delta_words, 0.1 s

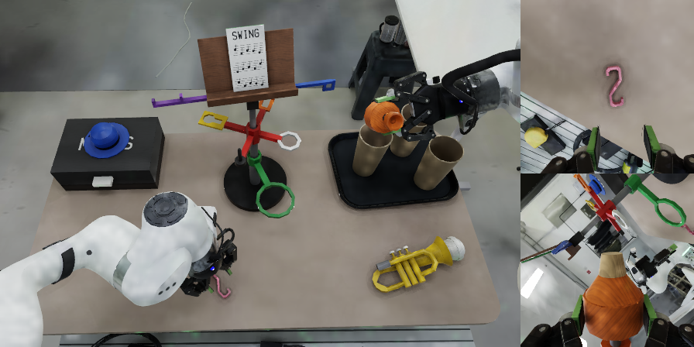R 249 624 539, -97 22 -14, 26 74 -62, 65. L -104 876 274, 14 99 -1, 73 -10 68, 52. Camera 982, -1 84 54, 100 1 0

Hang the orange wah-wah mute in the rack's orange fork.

R right 13 down 3 away 35 tipnear 4 tipright 1 close 40 L right 5 down 15 near 2 ccw 2 tipleft 5 close 1
